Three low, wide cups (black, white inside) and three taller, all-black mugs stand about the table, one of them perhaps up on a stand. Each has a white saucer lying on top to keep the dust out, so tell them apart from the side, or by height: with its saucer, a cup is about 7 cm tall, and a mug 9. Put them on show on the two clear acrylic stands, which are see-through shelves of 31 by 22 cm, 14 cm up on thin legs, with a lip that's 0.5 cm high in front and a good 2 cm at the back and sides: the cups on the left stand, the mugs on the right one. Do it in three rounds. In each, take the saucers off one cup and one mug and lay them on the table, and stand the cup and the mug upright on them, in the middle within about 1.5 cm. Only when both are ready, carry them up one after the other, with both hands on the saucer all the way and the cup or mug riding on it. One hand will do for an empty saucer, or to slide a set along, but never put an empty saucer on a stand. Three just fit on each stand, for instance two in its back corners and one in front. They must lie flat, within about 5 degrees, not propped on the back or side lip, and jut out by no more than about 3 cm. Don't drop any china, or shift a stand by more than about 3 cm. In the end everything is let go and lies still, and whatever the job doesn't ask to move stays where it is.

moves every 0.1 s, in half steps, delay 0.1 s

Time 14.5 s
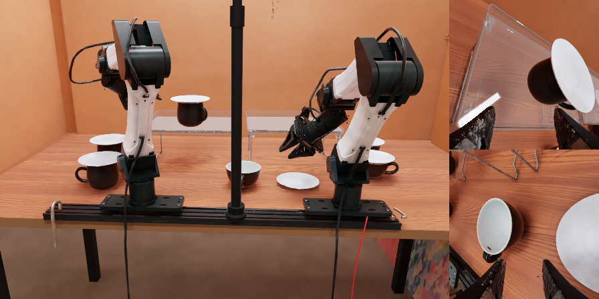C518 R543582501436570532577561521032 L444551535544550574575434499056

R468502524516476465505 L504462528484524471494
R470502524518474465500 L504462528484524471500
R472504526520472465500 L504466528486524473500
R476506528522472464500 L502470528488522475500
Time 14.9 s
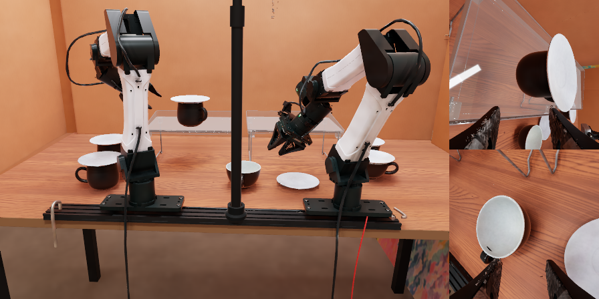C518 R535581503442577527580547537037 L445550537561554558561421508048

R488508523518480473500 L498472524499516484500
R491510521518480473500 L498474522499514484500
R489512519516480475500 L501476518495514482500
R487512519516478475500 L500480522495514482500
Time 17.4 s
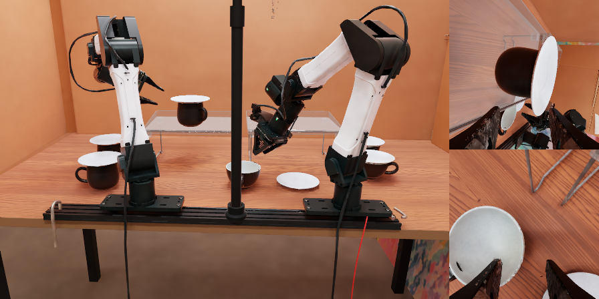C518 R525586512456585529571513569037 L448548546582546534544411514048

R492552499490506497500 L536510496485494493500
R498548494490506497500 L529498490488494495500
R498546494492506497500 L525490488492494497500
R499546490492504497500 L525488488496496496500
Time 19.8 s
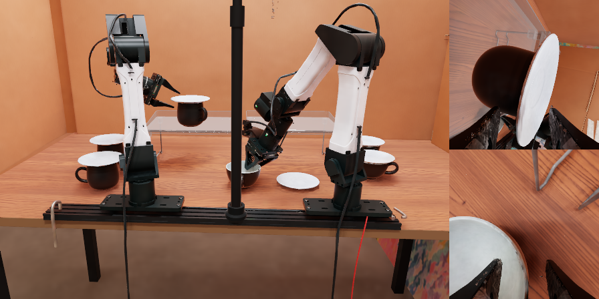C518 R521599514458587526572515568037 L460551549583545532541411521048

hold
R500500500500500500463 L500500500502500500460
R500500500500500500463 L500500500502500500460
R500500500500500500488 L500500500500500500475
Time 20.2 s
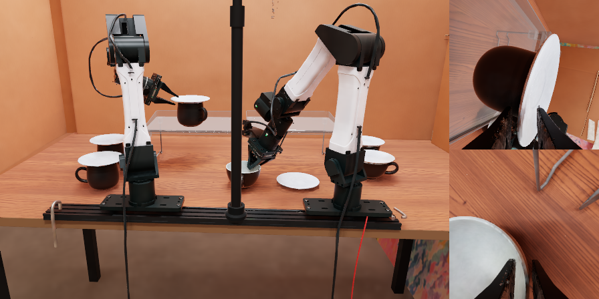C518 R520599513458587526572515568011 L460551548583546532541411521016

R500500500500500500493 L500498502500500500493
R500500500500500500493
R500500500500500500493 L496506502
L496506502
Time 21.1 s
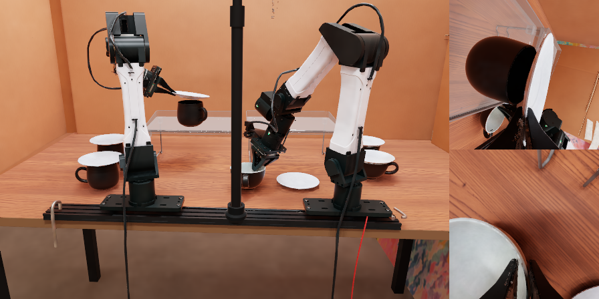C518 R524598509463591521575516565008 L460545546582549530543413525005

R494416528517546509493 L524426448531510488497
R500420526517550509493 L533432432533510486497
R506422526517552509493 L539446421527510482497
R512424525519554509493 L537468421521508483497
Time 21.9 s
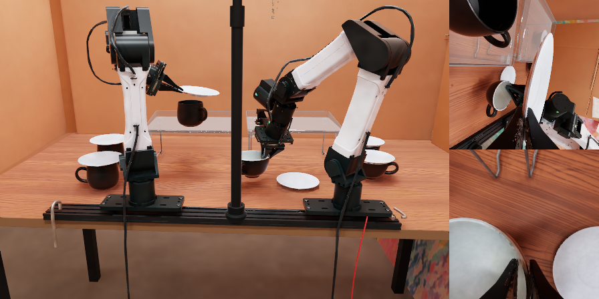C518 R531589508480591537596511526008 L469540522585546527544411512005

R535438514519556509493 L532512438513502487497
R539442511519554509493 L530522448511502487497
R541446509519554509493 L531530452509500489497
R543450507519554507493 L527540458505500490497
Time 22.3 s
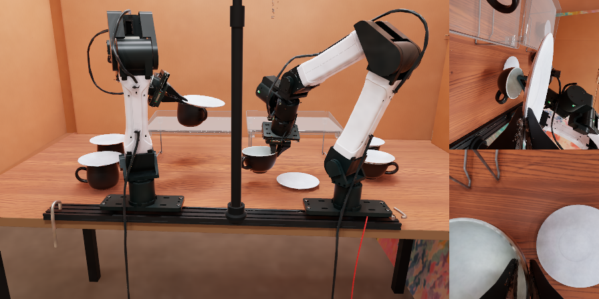C518 R538585506491590542600509501008 L473546511585545527545411508005

R544456505519554507493 L529546460499500490497
R546462503519554507493 L526554466495500492497
R548466503518554505493 L524558472493498492497
R552474498518556503493 L523562478492496495497
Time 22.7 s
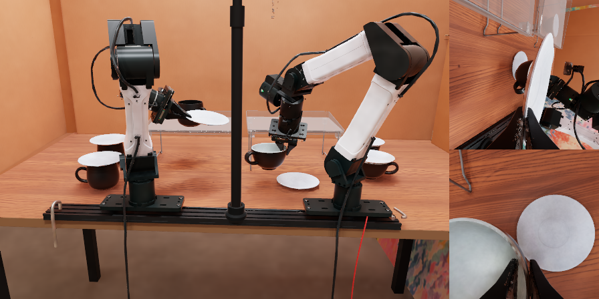C518 R546583504502590544597509477008 L476557505584547527547412506005

R554480498516556503493 L523564480490496495497
R554482498518556503493 L523566484487496493497
R552484500518554503493 L521568487485496493497
R552488500518556503493 L521570489484496495497
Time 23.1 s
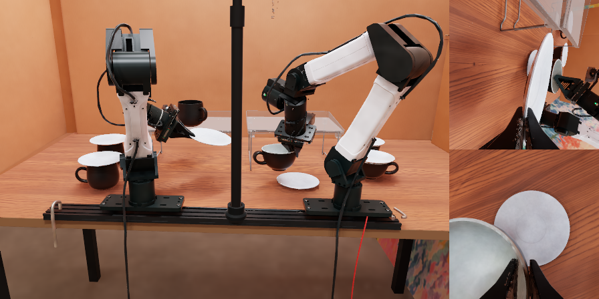C518 R553584501514589543588508454008 L478571503581551528551414508005

R552490500518556501493 L519570491484496495497
R548494503518556499493 L520572493482494495497
R544496505516556499493 L520578493480494495497
R540502505514556497493 L519578491478494496497
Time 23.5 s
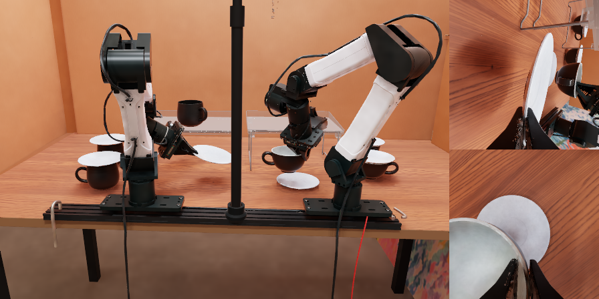C518 R560586498524589539574509434008 L480584503579555528554417510005

R536504506514556497493 L519580491478496496497
R527510508514550497493 L515578489479496493497
R521516511516542495493 L511574485483498493497
R517524513516530495493 L509562481485500491508
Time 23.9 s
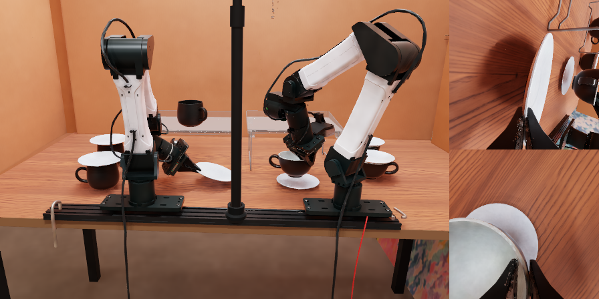C518 R563590497533589531556508417008 L482598505576558528556419516005

R515532515516518495493 L511548481489502491500
R513516515514510495493 L506534478488500495500
R513498513512506493493 L502528474486500499500
R511486515514504493493 L500522476486500501500
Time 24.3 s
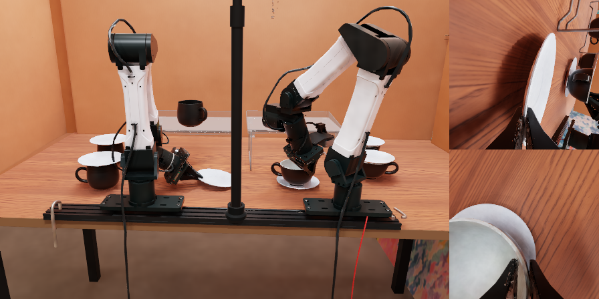C518 R564596496535589529549509413008 L483603505580554527552416515005

R511484517514504493493 L498522476488500503500
R511484517514504493493 L498522478488500503514
R509484517514504493493 L498522478488500503500
R509486515512502495493 L501512484494500500496
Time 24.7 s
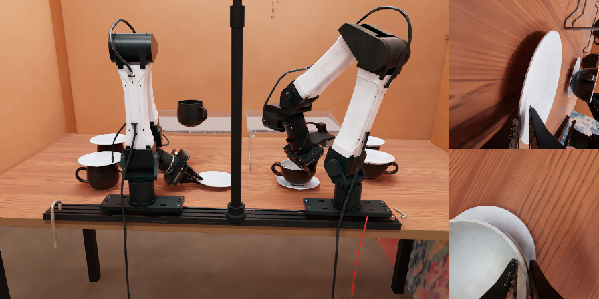C518 R564596497536588530548510413008 L483605504579556526553417519014

R505488512510502495493 L502500494500502498490
R503492508506500498493 L502498498
R500494504
R498496502
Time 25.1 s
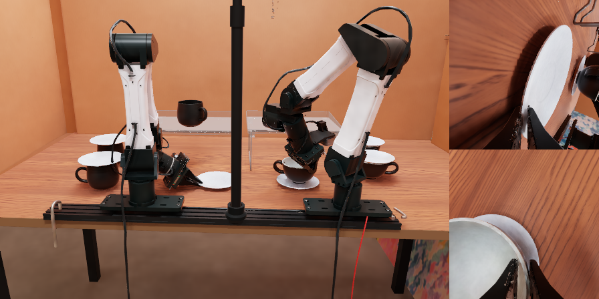C518 R566595498539586533547512413008 L483606502578557525553418521008

R496496502
R496498502 L496494500
R498498502 L492492501
L478476500504500500511
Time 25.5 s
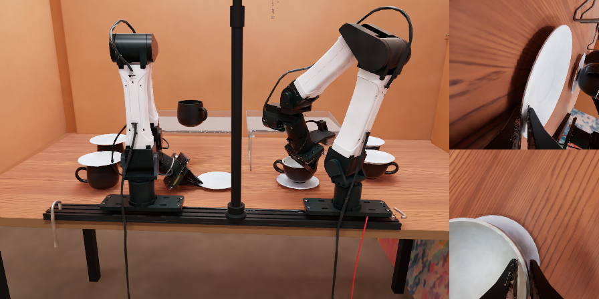C518 R566595498539586533547512413008 L483606501579556523553418521008

L464462504508498501511
L469460520518500503506
L480454533526504504500
L486450533522504502500
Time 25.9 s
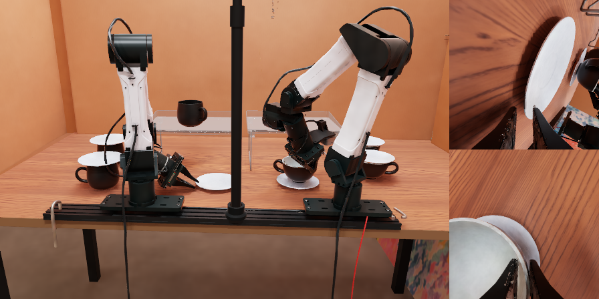C518 R566595498539586533547513413008 L480604496579558520552419527018

L488450531520500501500
L488454533518498501500
L490458529516498499500
L492460529514498499500
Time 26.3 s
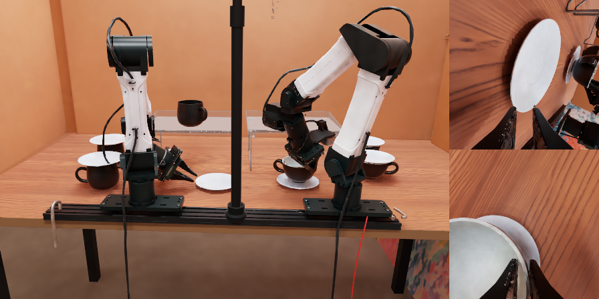C518 R566595498539586533547513413008 L478599497579558520553419524018

L492462527514498499500
L492460527514498499500
L492460527514498499500
L492466529514498499500
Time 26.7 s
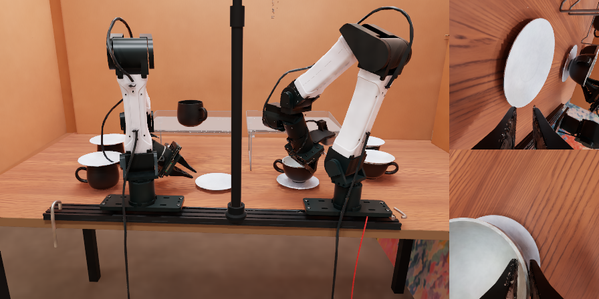C518 R566595498539586533548512413008 L478596497579558520553419524018

L494472528514498499500
L494476526512498499500
L496476524510498497500
L496476524510498497500
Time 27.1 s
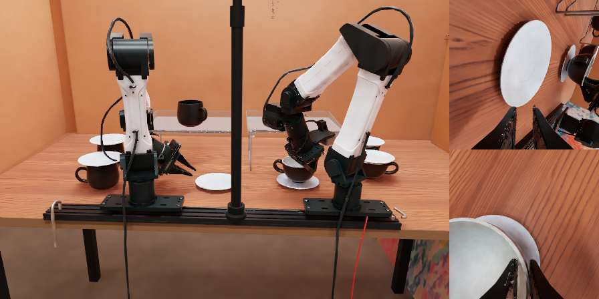C518 R566595498539586533548512413008 L478595497579558521554419523018

L496478524510498497500
L497482518510498497500
L499488510506498498500
L500494504
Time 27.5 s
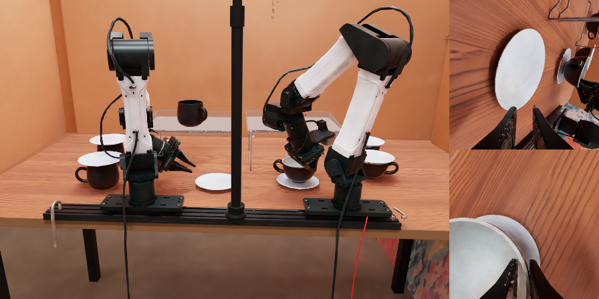C518 R565595498539586533548512413008 L477593500579557523553418520018

L500496502
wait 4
R496502502
R494504504
R494510504
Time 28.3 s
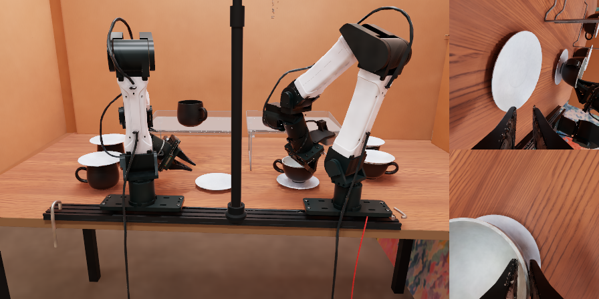C518 R565595499538586534548513413008 L477592500579556524552417519018

R496518502
R500518498
R505514492496500496493
R507512487494500496493
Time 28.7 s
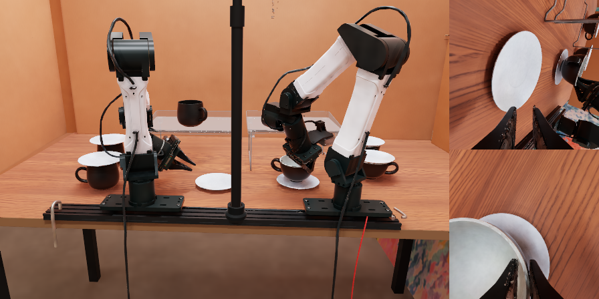C518 R564595500537586536547516413008 L477592500579556524552417519018

R507512487494500496493
R507512487494500496523
R507512487494500496523
R507512489496500496516
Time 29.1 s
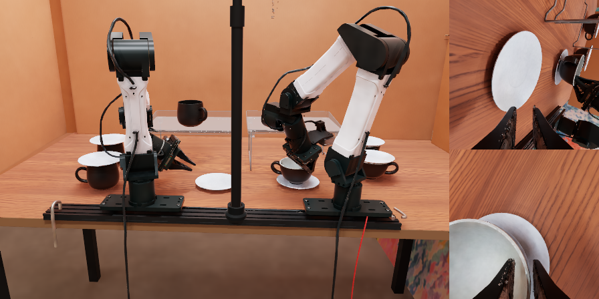C518 R564595500537586536547516413022 L477592500579556524552417519018

R507512489496500496500
R507512489496500496500
R505510490
R501502492 L493476511505504516500
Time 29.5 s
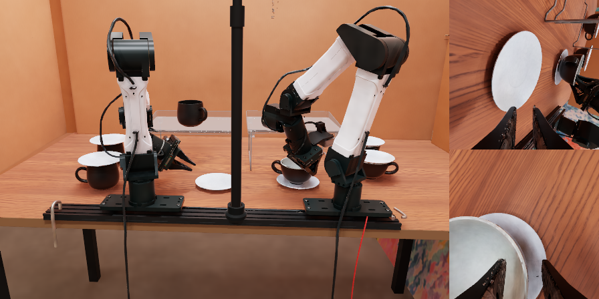C518 R565596499538586534547514413030 L477592500579556524552417519018

R498496494 L485450521512508531500
R498492494 L477434540521512545505
R494490496 L475434544522514551505
R492490499 L480466529511510539500
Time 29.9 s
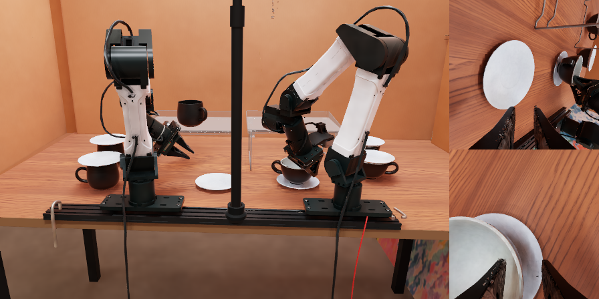C518 R565597499538586533547513413030 L475582504573564525563423513021

R490486501 L478468532511508539500
R490484501 L476464534509510541500
R488482505 L478464536511510537500
R486480507 L477464544511510539506
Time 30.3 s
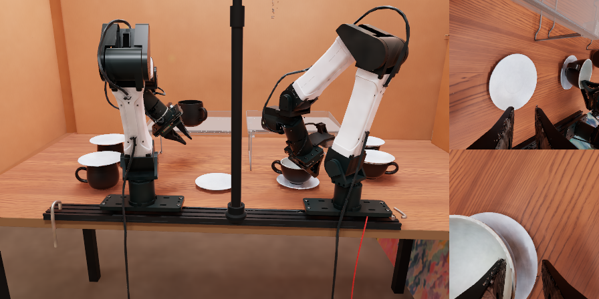C518 R565597497540586532547511412030 L473572509561574527576435505022

R484478507 L477466544507510544506
R482478507504500504500 L479466544509510539500
R481476509506500506500 L477464550511510541500
R480474507506500506500 L476464552509512543500
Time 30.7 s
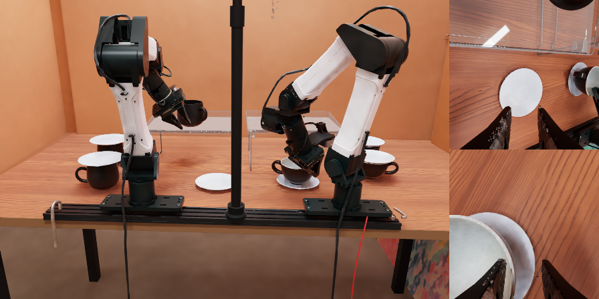C518 R565596497541586532547510412030 L471563516549582529586449498027

R480476507506500506500 L479476544506510536500
R481476509507500508500 L479474546507510538506
R481474509507500508500 L479472548505510540506
R478472507507498508500 L478462564507512544506
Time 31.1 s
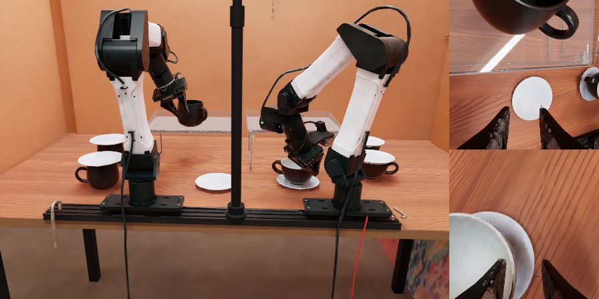C518 R565595496541586531547510412030 L469556523537588530593463493031

R476472508507498508500 L475460570509514543500
R476470508507500508500 L473462572507514546500
R476470508507500508500 L475466572505514546500
R479474509507500508500 L479484552504512536500
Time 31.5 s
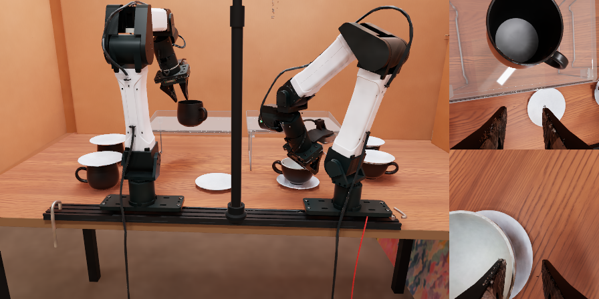C518 R564593495542585531547509412030 L467546533523592532597480487035

R479474509507500510496 L481490549502512534500
R479472509507500510500 L481492545500512534500
R477472510507498510500 L486490553502512532500
R479476509507498508500 L487502539500510528500
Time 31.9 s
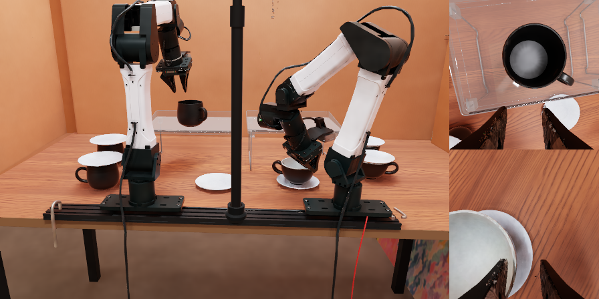C518 R564592495542585531547509412027 L465541541513593533598493482035

R478478507507500508500 L488510535498510526500
R478476507507500508500 L490514531496510524500
R479476509507500510500 L490516533496510522500
R481478509507500510500 L492518529495510520500
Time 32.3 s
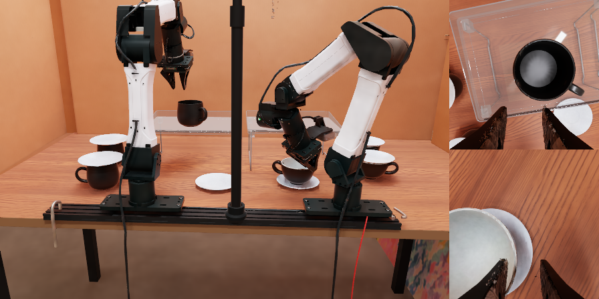C518 R563591495542585531547509412027 L463540546506594533598501479035

R480478507507500508500 L494516526497510520500
R480478507507500508500 L494516524497510518500
R481476509507500508500 L496518524495510518500
R481478509507500508500 L496518522495510518500
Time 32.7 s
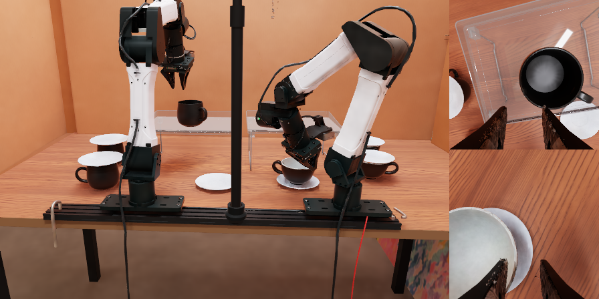C518 R563591495542585531547510412027 L462541549502594533597506476035

R481478509507498508500 L497518518495508516500
R483480509507498508500 L499516512495506512500
R483480509505498508500 L499514508497506510500
R483480509505498508500 L501516508497506510500
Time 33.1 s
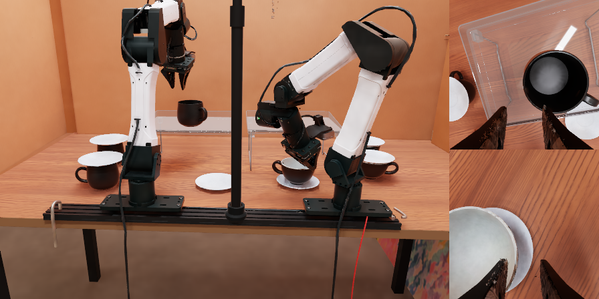C518 R563590495541585532547510412027 L462541550500595532596509475035

R483480509507498508500 L501516508497504510500
R487486509505500508500 L501516508497504510500
R492492505 L501514508497504508500
R496498500 L498510506
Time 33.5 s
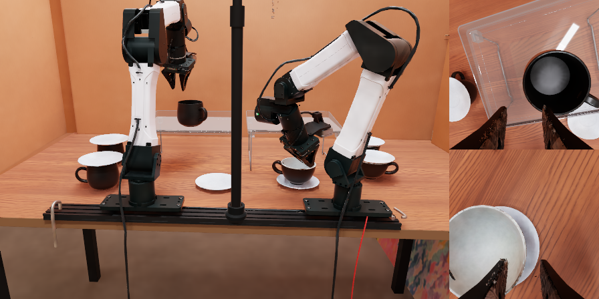C518 R561588496539586534547513413027 L462542551498595531596511473035

L498502502
hold
hold
hold
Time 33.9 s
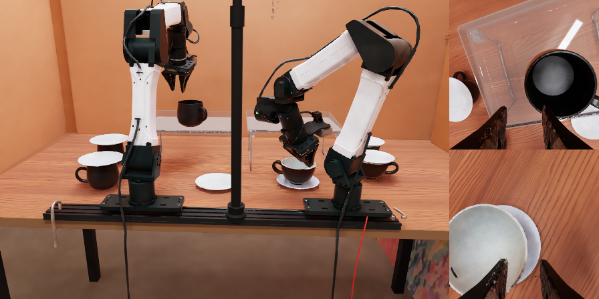C518 R561588496538586534547513413027 L462543551496595530595513472035

L503518510
L503536520
L501538516
L498554506492500501500
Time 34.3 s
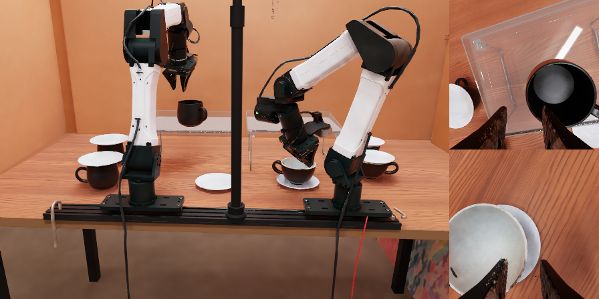C518 R561588496538586534547513413027 L462543554496594534595514472035

L498558506492500501500
L498560506492500501500
L496548500492498499500
L496544498492498499500
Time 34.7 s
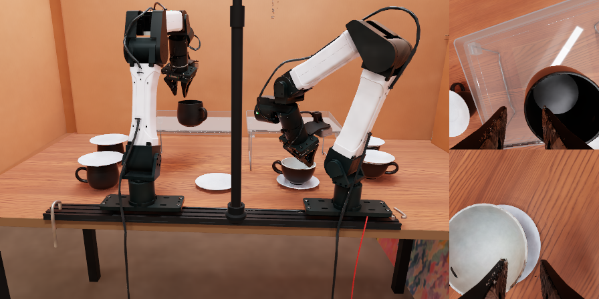C518 R561588496538586534547514413027 L463549557496594534595514472035

L496542496492498499500
L496544496492498499500
L496544496492500499500
L494544498492500499500
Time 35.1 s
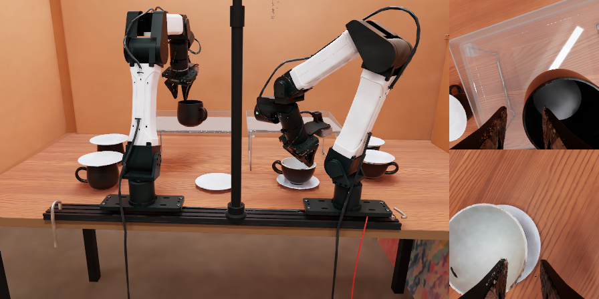C518 R561588496538586534547514413027 L463551558496594535595514472035

L496544496492500499500
L496542496492498499500
L495538492490498499500
L497532492492498499500
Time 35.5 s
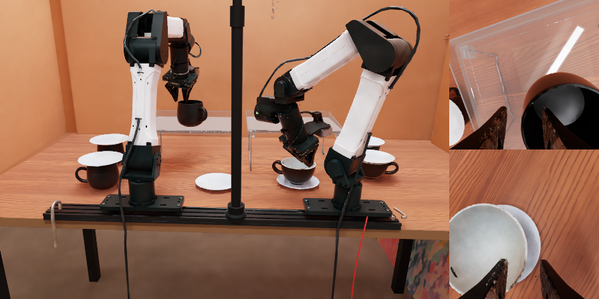C518 R561588496538586534547514413027 L463554559496594535595514471035

L497528492492498499500
L495526490492498499500
L495526492492498499500
L495526492492498499500
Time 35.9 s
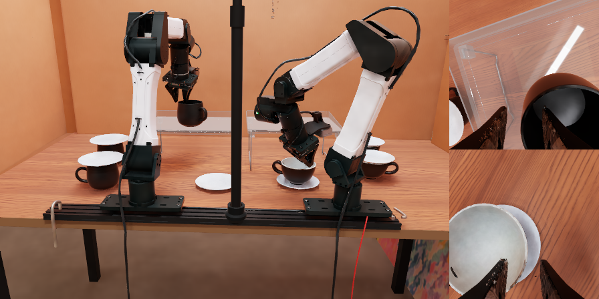C518 R561588496538586534547514413027 L463555559496594534595514471035

L497522492494500498500
L496514494
L496506498
hold
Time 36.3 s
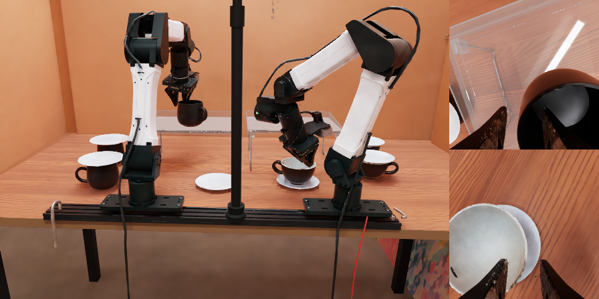C518 R561588496538586534547514413027 L463558558496595531595514471035

hold
hold
hold
hold
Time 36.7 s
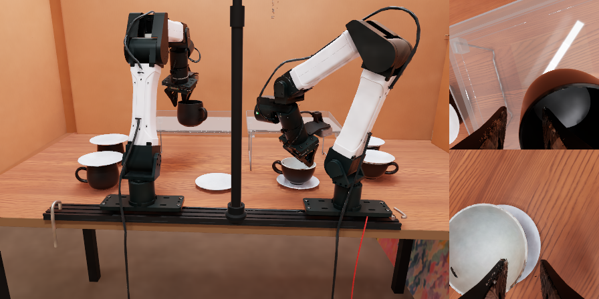C518 R561588496538586534547514413027 L462558558496595531595513471035

hold
L500496500500500500465
L500496500500500500465
L500496500500500500488
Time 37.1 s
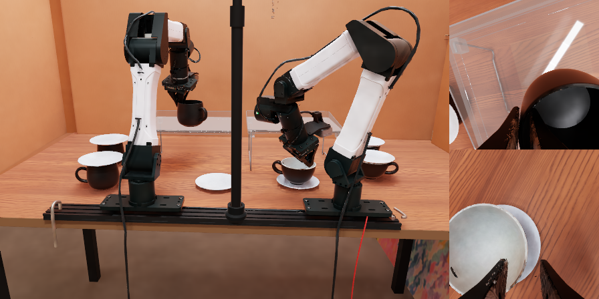C518 R561588496538586534547514413027 L462558558496595531595513471010

L502496500500500500494
L502496500500500500494
L502496500500500500494
L502464500
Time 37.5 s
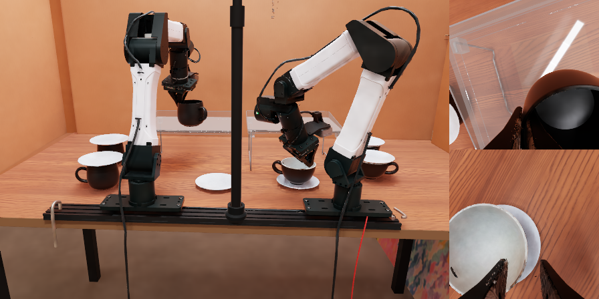C518 R561588496538586534547514413027 L462558557496595531595513471007

L502430502
L509408489508498493494
L517398479517494487494
L523414450513492485494
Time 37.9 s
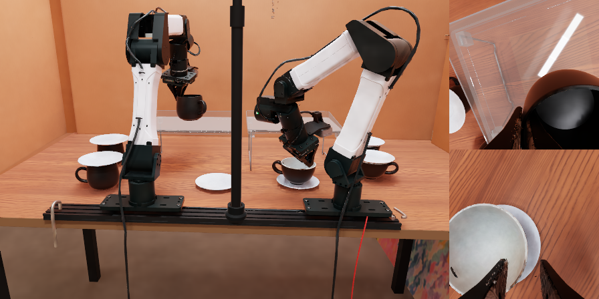C518 R561588496538586534547514413027 L462552555496597526595512471007

L528412436515490483494
L531416430519486481494
L536434417515486481494
L538462409509482483494
